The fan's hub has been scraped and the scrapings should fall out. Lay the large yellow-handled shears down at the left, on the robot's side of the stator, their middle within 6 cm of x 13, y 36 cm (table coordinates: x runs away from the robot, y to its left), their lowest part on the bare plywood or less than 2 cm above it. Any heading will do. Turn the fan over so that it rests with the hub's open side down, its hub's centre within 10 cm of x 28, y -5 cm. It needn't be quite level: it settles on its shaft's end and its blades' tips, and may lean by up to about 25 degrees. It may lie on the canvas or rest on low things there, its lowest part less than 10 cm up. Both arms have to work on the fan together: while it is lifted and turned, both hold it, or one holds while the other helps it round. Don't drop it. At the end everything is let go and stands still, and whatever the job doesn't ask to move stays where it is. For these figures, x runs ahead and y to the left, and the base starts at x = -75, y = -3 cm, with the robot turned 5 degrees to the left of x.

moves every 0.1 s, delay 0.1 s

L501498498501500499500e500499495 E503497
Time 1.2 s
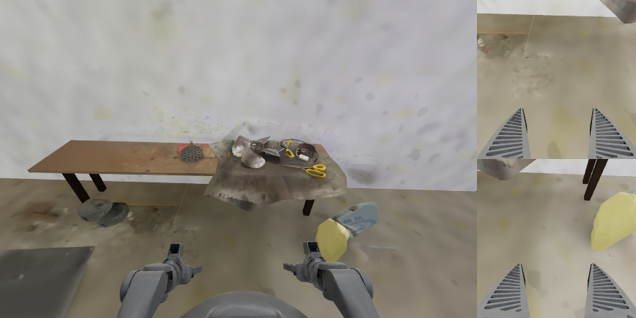C536 R567712350502586552600499498119e551607233 L447712349500587549600499501119e436606231 E500536

L504494493504500495500e498497482
L506485487508500491500e497493464
L506474478511501489500e495487447
L504459471514502488500e494479435
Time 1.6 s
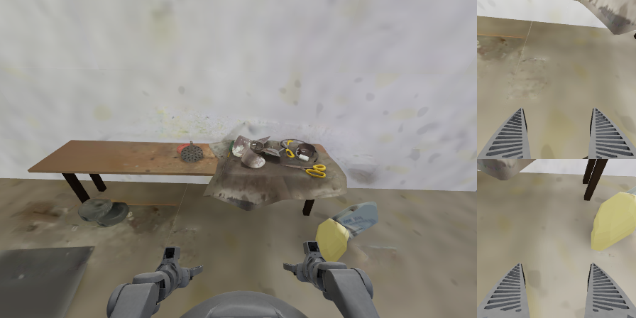C536 R567712350502586552600499498119e551607233 L449706346510581558599488500119e435603219 E500536

L502444465516504489500e494470428
L502430460517507491500e494460426
L505420457517509493500e494452430
L509415456517512495500e494447436
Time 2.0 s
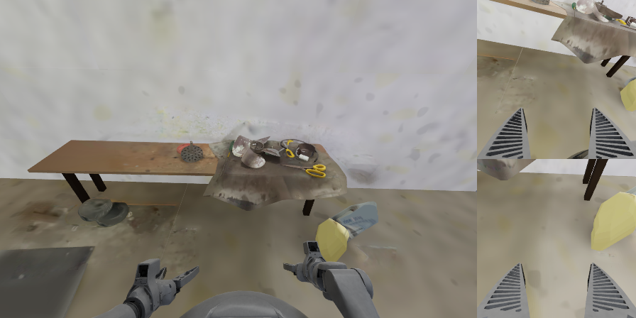C536 R567712350502586552600499498119e551607233 L450682335524565573597477489119e433592196 E500536

L514417457515513497500e495446446
L518427461512513499500e495450458
L518443468508511500500e496459470
L513466479505507500500e498474483
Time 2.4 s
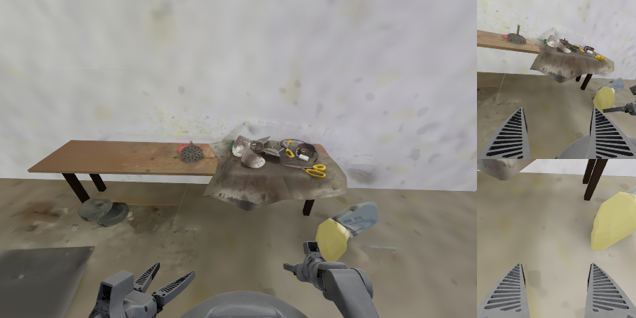C536 R567712350502586552600499498119e551607233 L456648319541547578591478466119e431573176 E500536

L506486491502503500500e499489493
L501496498
L501498500
hold
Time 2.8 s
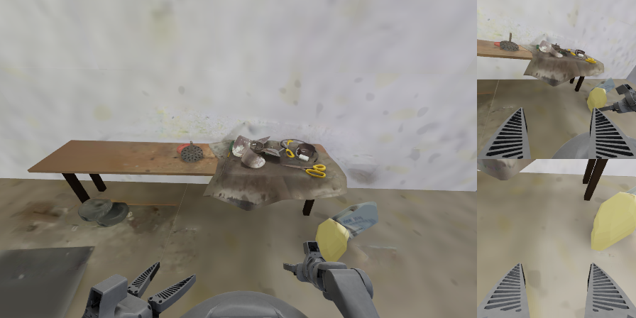C536 R567712350502586552600499498119e551607233 L457644317542546578591478464119e431568173 E500536

hold
R498498504501499500500e502501501
R494494515502495501500e508502506
R487488530505490502500e518503512
R484482543507486502500e527504519
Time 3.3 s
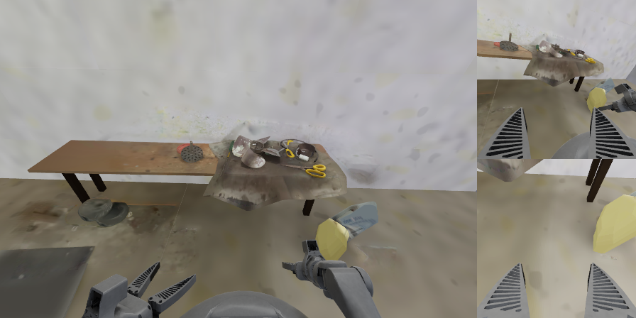C536 R564710355497584554600500504119e555607235 L457644317543546578590478463119e430568173 E500536

R483478548508482502500e535503525
R487473550508479502500e543500530
R494471546507477501500e549496535
R506471541505476499500e554490538
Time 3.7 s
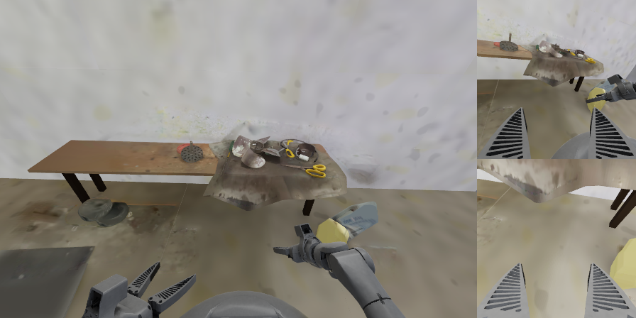C536 R555701373477578558594503533119e571606245 L457644317543546578590478463119e430568173 E500536

R520471533503476497500e557483540
R539469526501478495500e559475539
R557467518499480494500e560467537
R574463512498483493500e558460532
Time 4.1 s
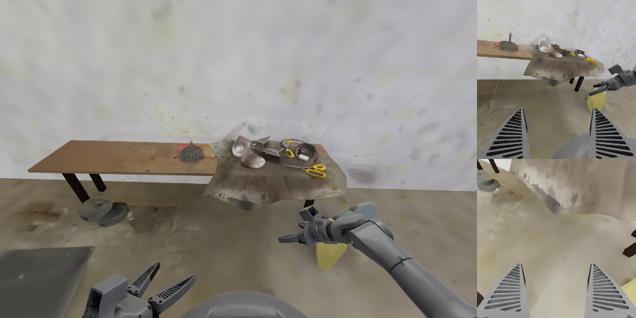C536 R562693380463579549581501559119e590600257 L457644317543546578590478463119e430568173 E500536

R588457505497486492500e555455527
R596451499495490492500e551451521
R599446492495493493500e545449515
R598441489495496494500e539450508
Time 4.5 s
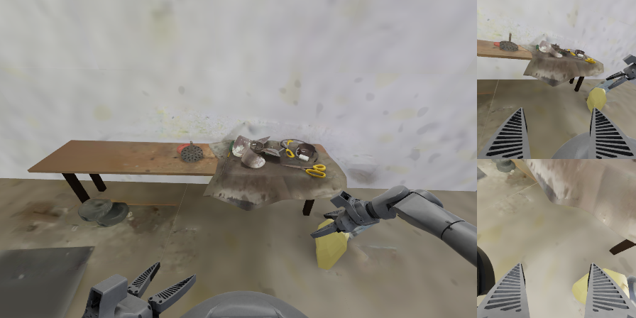C536 R598675377462586534567500575119e612581267 L457644317543546578590478463119e430568173 E500536

R590443484496499494500e533454503
R579444484497501495500e527459498
R564453481497501496500e520466496
R547462486e514475496
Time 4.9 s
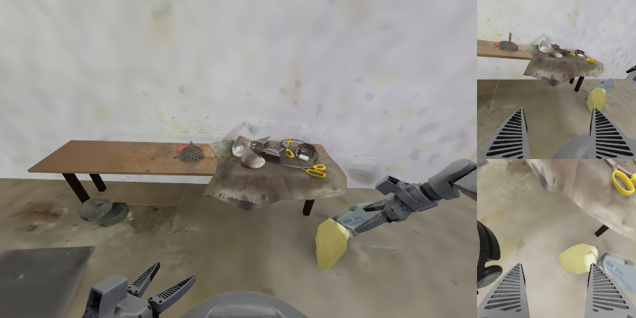C536 R626658369467590528566501575119e622567267 L457644317543546578590478463119e430568173 E500536

R527476491499501499500e508485497
R512490496e503493500
R503496500
R500497501
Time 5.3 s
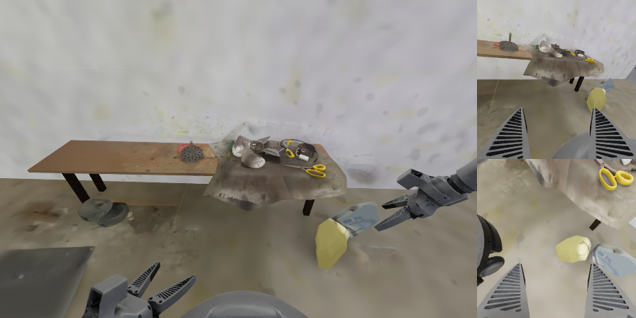C536 R636650366468591527567501575119e626561267 L457644317543546578590478463119e430568173 E500536

hold
hold
hold
hold
hold
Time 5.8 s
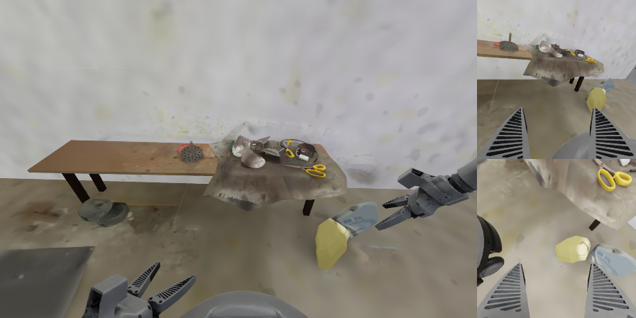C536 R636650366468591527567501575119e626561267 L457644317543546578590478463119e430568173 E500536

hold
B505502499
B509504498
B514506498
B518508499
B520509499
B520509499
B521509499
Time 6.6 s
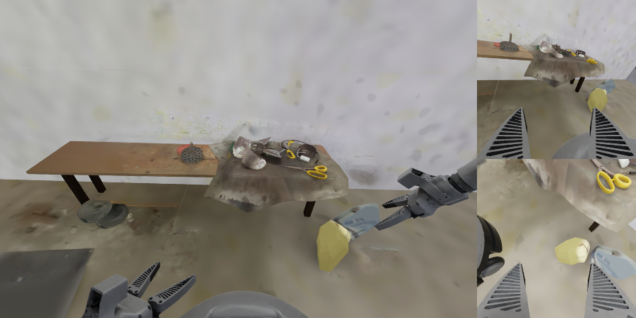C536 R634653363468591526565501576119e627565263 L457648310541546579591478465119e433572166 E500536

B520509498
B521509498
B521509499
B521509499
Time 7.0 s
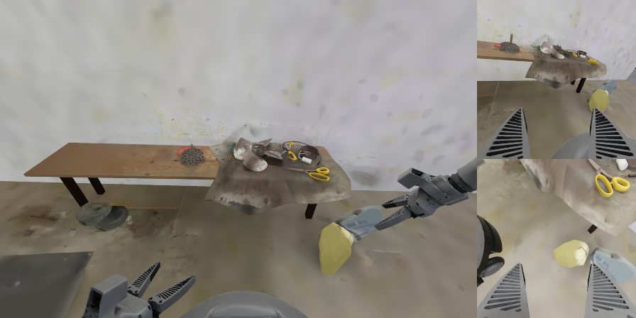C536 R635651368468591526565501576119e627562268 L457645316541546579591478465119e433569172 E500536

B521509498
B521510498
B520510498
B520510499
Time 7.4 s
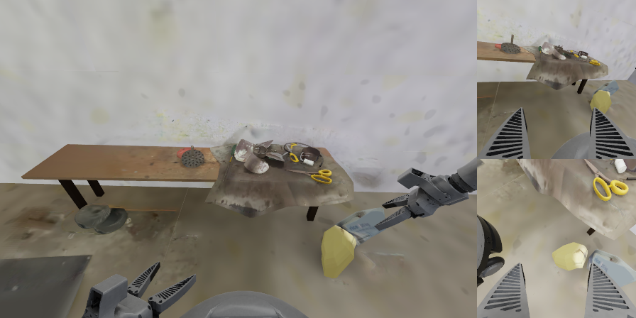C536 R636651365468591526566501575119e627562266 L458645314542546579591478465119e433569169 E500536

B520509499
B521509498
B521509498
B521509498
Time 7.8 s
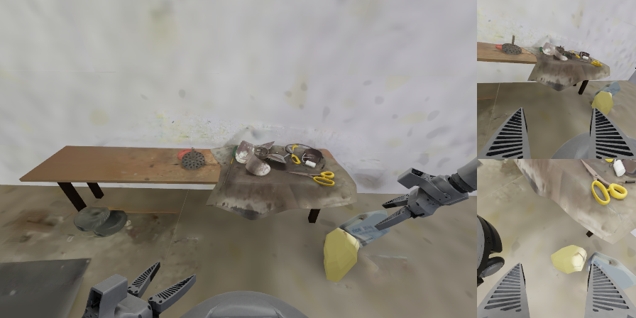C536 R636652369468591526565501576119e628563270 L459647316541546579591478465119e435570172 E500536

B521509499
B521510499
B521510499
B521510498
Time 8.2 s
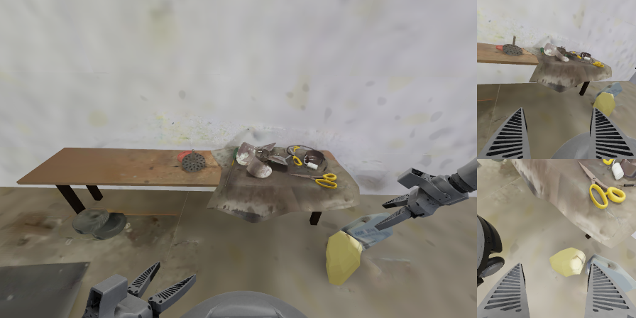C536 R635652366468591527566501575119e626563267 L457647316542546578591478464119e431571172 E500536

B521509498
B520509498
B520509499
B520509499
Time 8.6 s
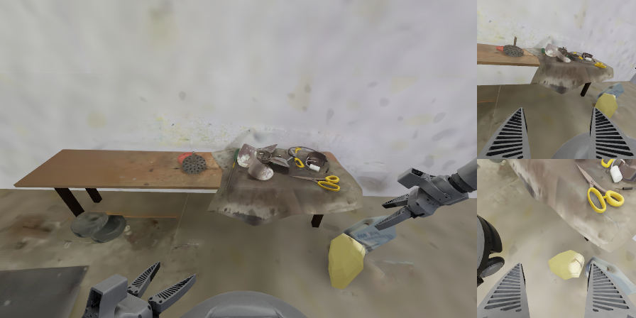C536 R636650362468591527566501575119e627561262 L458644312542546578591478464119e432568168 E500536

B520509499
B521509499
B521510498
B521510498
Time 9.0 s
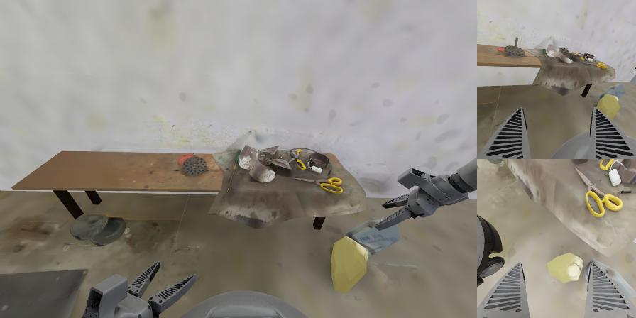C536 R637648365468591527566501575119e628559266 L459642314542546578591478464119e434566170 E500536

B521510498
B521509498
B521509499
B521509499
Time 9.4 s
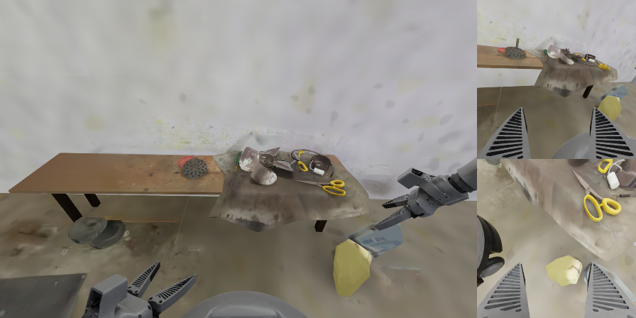C536 R636649366468591527566501575119e627560267 L458644315542546578591478464119e432567172 E500536

B521509499
B520509498
B520510498
B520510498
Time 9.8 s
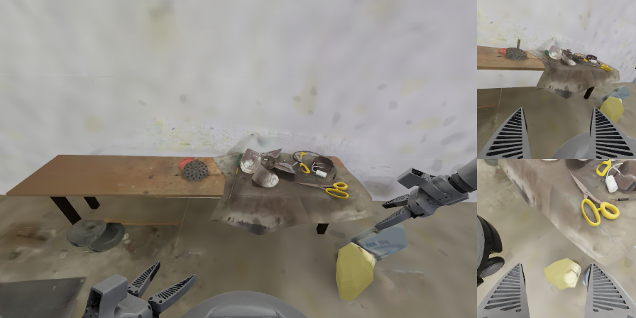C536 R638651366468591527566501575119e629563267 L460646315542546578591478464119e434570171 E500536

B521510498
B521509499
B521509499
B521509499
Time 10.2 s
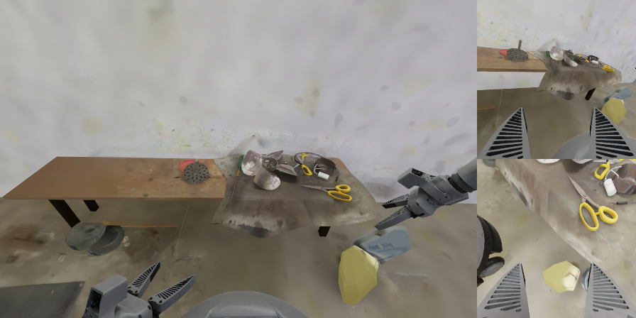C535 R638647367468591526566501575119e629558268 L460641316542546578591478464119e435565172 E500536

B521509498
B521509498
B521510498
B520510499
